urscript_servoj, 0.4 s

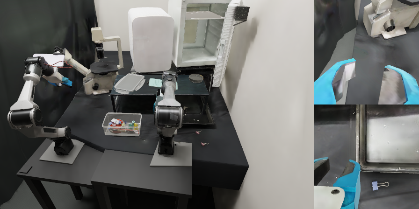R joints 1 44 -37 6 67 135, 168 -237 90, 36 7 -93, -1 -100 -8, 33. L joints 9 51 -66 -1 66 142, 270 324 202, 72 2 -69, 6 -100 3, 40. Camera -714 -240 786, 81 2 -58, 3 -100 1
servoj([0.0179, 0.7603, -0.6505, 0.1112, 1.1646, 2.3581]) # right
rq_move(193) # right
servoj([0.1625, 0.8932, -1.1507, -0.0143, 1.1486, 2.4715]) # left
rq_move(179) # left

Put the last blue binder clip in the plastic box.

servoj([-0.1091, 0.7392, -0.6051, 0.1190, 1.1657, 2.4019]) # right
rq_move(191) # right
rq_move(178) # left
